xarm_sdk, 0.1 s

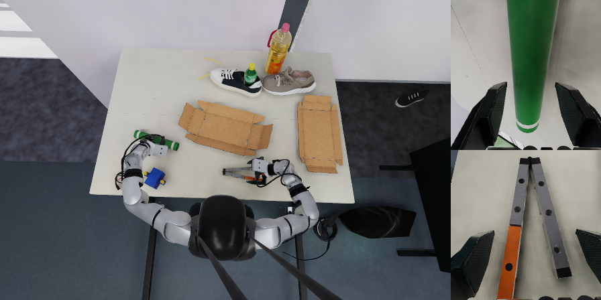R 251 -103 29, 0 77 -64, 100 -1 -1, 81. L 362 334 42, 56 -2 -83, -80 21 -56, 50. Camera 14 4 1000, 33 0 -95, 6 -100 2
right.set_servo_cartesian([251.2, -103.3, 28.7, -178.9, -50.1, 88.4])
right.set_gripper_position(842)
left.set_servo_cartesian([362.2, 334.0, 41.9, -146.0, 5.8, -100.7])
left.set_gripper_position(517)

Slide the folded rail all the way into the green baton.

right.set_servo_cartesian([250.6, -102.4, 18.0, -178.6, -49.8, 88.4])
right.set_gripper_position(848)
left.set_servo_cartesian([368.7, 332.7, 33.0, -145.9, 5.7, -101.2])
left.set_gripper_position(520)
